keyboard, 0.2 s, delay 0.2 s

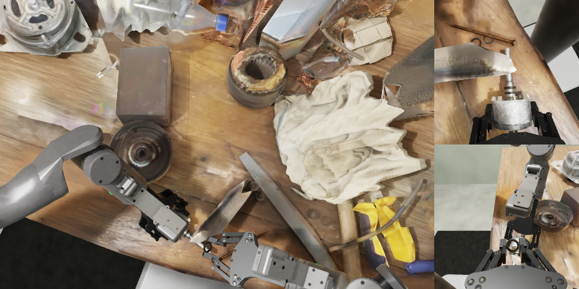R -9 843 7, -90 33 30, 31 0 95, 18. L -86 999 58, 45 82 -36, -63 0 -78, 53. Camera 1026, 0 98 21, 100 0 0

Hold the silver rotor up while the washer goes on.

R> x6 L> a10 r3 s7 k2 l2 x20
